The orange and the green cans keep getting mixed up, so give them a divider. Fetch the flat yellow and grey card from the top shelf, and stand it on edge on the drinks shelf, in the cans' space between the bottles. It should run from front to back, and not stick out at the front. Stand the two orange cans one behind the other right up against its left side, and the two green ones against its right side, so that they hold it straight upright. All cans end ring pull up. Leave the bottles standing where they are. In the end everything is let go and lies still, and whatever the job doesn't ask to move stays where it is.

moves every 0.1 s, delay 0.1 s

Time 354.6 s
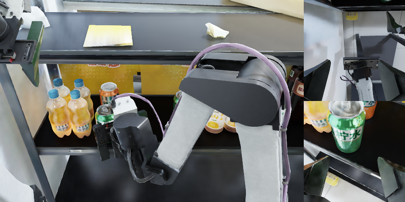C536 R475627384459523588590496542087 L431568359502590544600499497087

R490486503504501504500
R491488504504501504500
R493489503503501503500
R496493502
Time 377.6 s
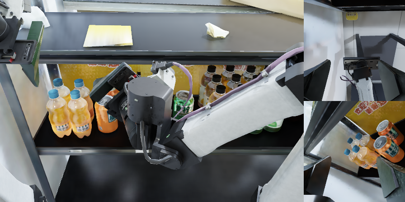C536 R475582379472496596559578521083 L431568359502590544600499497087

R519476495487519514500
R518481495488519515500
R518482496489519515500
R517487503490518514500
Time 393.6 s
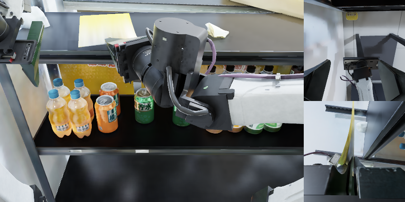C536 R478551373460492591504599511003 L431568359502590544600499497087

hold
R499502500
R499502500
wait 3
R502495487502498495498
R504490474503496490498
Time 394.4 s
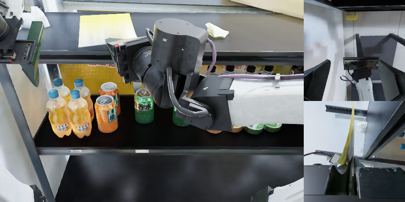C536 R478551373460492591504599511003 L431568359502590544600499497087

R509489462504496485498
R514492460504497482498
R514496465504499481498
R515507468503501478498
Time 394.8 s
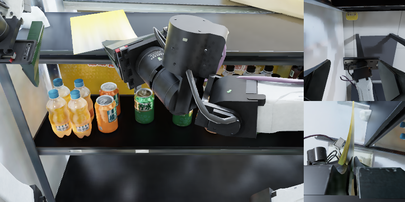C536 R479548360452491587512598517003 L431568359502590544600499497087

R516515469503502477498
R517518472502503478498
R519525478502505478498
R519534483501506476498
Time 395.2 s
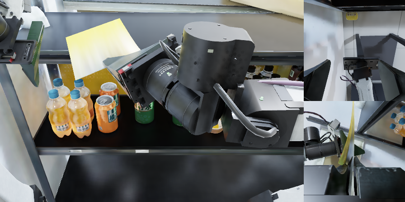C536 R482551347447497585528594521003 L431568359502590544600499497087

R518538486501506476498
R517546490501507475498
R516550494501508475498
R515548497501508477498
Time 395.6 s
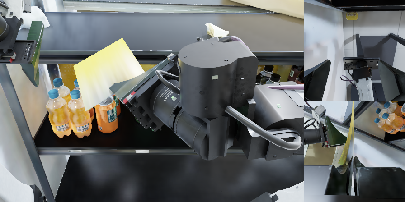C536 R485559340447506585545587521003 L431568359502590544600499497087

R513552501501509475498
R511555505501509474498
R509548506502508477498
R508545510502508477498
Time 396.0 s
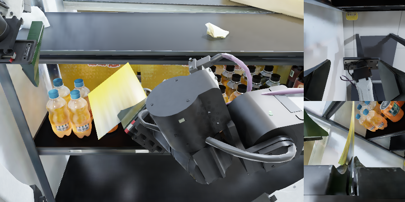C536 R487573338454516587562576519003 L431568359502590544600499497087

R508544515502509476498
R509535515502508480498
R507535521502509478498
R505535524501509477498
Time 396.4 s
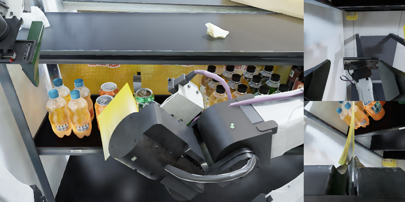C536 R486584340461524589576563516003 L431568359502590544600499497087

R504529520501507480498
R500529522500505477498
R498525527500505476498
R493526536500507472498
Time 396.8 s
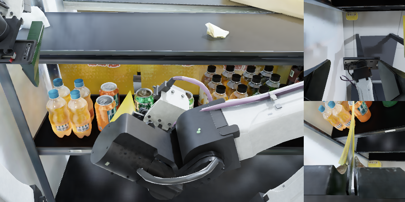C536 R486594346473529592587548511003 L431568359502590544600499497087

R487522538500506472498
R488510526500504481498
R488507528500503482498
R488506532500504480498
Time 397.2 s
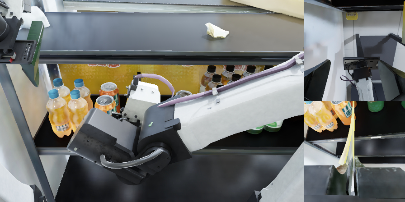C536 R483602356486535593597525505003 L431568359502590544600499497087

R490505531500504482498
R491509533500504482498
R492510535500503481498
R492509533500504484498
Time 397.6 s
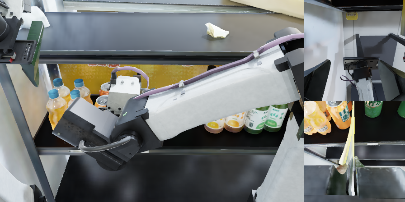C536 R480605365495537593599510501003 L431568359502590544600499497087

R494512534501503488498
R497514534503501492498
R498517538505501494498
R499523539505501494498
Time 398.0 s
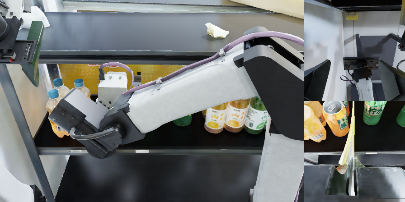C536 R477607375500535594600502499003 L431568359502590544600499497087

R499527538505500493498
R498526538505500493498
R497523538505500492498
R496521537505500492498
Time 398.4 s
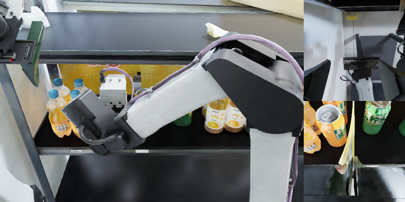C536 R477614385503530595600498498003 L431568359502590544600499497087

R498516527504499493498
R498514524503499493498
R498512522503500494498
R499516522502500493498
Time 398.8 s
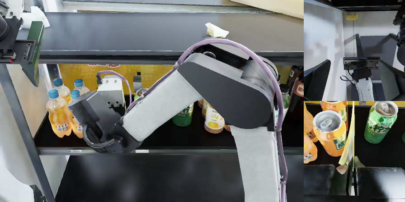C536 R475618393503525597600494499003 L431568359502590544600499497087

R500516519501501493498
R498512517501501495498
R497509515500501496498
R496509515500501497498
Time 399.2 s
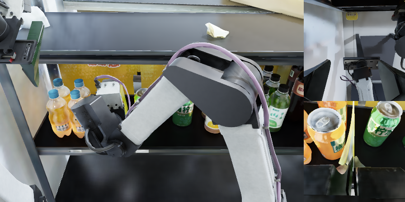C536 R476622396504524597599488499003 L431568359502590544600499497087

R497508514
R497509514500501497498
R496511514499501497498
R496511514499501497498
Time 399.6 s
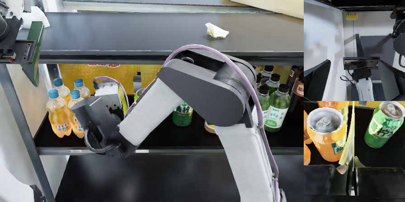C536 R475623398504523597599486499003 L431568359502590544600499497087

R497510512499501497498
R499508510
R499506510
R499506510
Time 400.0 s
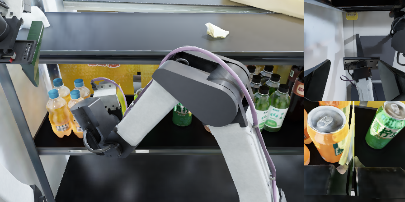C536 R474624399504523597599485499003 L431568359502590544600499497087

R499506509
R499506509
R500506507
R501504504
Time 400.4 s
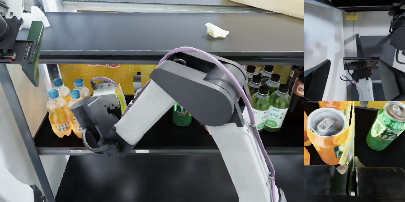C536 R474625401505523597599485498003 L431568359502590544600499497087

R501503501
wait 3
R500503500
R500504499
R500504499500500499516
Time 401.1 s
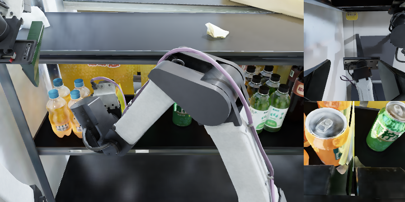C536 R474625401505523597599484498003 L431568359502590544600499497087

R500503499500500499516
R500503499500500499513
hold
hold
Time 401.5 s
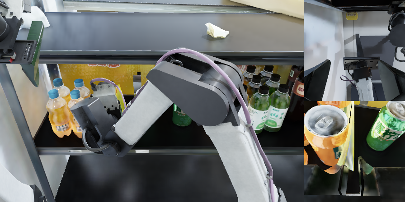C536 R474626401506524597599483498017 L431568359502590544600499497087

hold
R501499494500501501500
R502499488500503501500
R503498484500504500506
R505497481499505500506
R505494477499505500508
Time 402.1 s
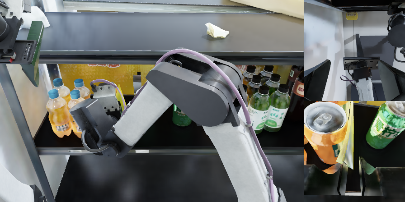C536 R474627400507525597598483497021 L431568359502590544600499497087

R506491477500505501505
R512484473500504503509
R517478469500503504507
R528475477498495507500
